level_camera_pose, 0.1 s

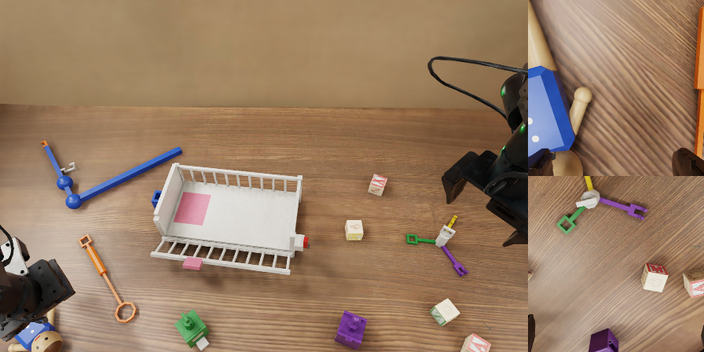R 309 511 301, -2 100 -1, 62 0 -78, 91. L -383 621 222, -13 95 29, 77 -8 63, 61. Camera 703, -3 80 61, 100 4 0
R577628325498600499562500422091 L404655305487595529577492563061

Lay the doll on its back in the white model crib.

L398654304482595524569495572060
